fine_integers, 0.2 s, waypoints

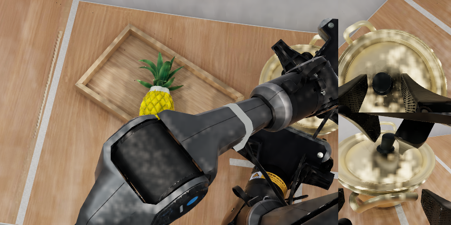R 308 -123 57, 84 -27 -48, -30 -95 3, 100. L 382 -151 96, 46 -21 -86, -65 -74 -17, 44. Camera -53 22 911, 40 6 -92, 15 -99 0
30769,-12289,5732,25287,-3638,15009,9980,38194,-15117,9626,27897,-11282,8218,4363

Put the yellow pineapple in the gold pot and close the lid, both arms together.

31114,-12295,5321,25425,-3793,15030,9482,38610,-15213,9476,27758,-11178,8284,3792
